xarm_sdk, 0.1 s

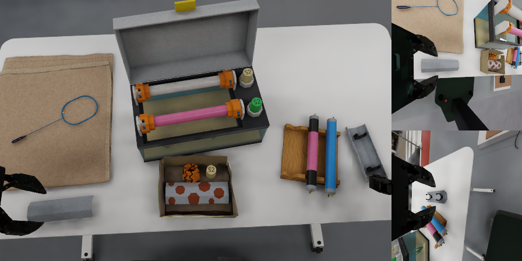R 377 -442 54, 53 9 -84, -15 99 1, 64. L 313 355 59, 3 -50 -87, -100 -9 2, 65. Camera 152 5 824, 41 0 -91, -2 -100 -1
right.set_servo_cartesian([377.1, -441.5, 53.9, 179.1, 32.5, -172.1])
right.set_gripper_position(573)
left.set_servo_cartesian([313.4, 354.6, 58.8, 178.6, -30.0, -84.1])
left.set_gripper_position(584)

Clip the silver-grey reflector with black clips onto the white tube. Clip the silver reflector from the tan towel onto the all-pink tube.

right.set_servo_cartesian([394.7, -437.5, 31.3, 179.6, 33.0, -171.8])
right.set_gripper_position(580)
left.set_servo_cartesian([316.4, 340.9, 34.9, 179.2, -29.5, -83.9])
left.set_gripper_position(595)
